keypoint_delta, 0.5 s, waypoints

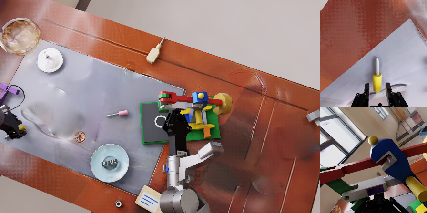R 45 941 302, -2 0 100, 73 68 2, 0. L -436 1070 277, 12 99 7, -47 0 88, 31. Camera 1093, 0 95 31, 100 0 0

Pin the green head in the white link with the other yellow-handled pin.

R498500500504500500504500500 L502511501511500473484500524
